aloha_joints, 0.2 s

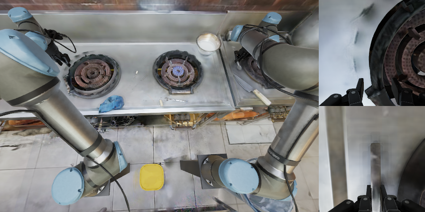R joints -104 -137 -69 -65 90 -14, 706 -623 22, 0 0 -100, -1 -100 0, 16. L joints -59 -126 -82 -63 91 43, 662 555 71, 0 0 -100, -22 -98 1, 50. Camera 73 3 768, 37 -5 -93, -5 -100 3
[-1.032, -2.202, -1.427, -1.098, 1.594, 0.757, 0.57, -1.814, -2.400, -1.199, -1.138, 1.577, -0.239, 0.18]

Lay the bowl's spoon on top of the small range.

[-1.032, -2.202, -1.427, -1.098, 1.594, 0.757, 0.57, -1.815, -2.408, -1.203, -1.129, 1.577, -0.239, 0.00]
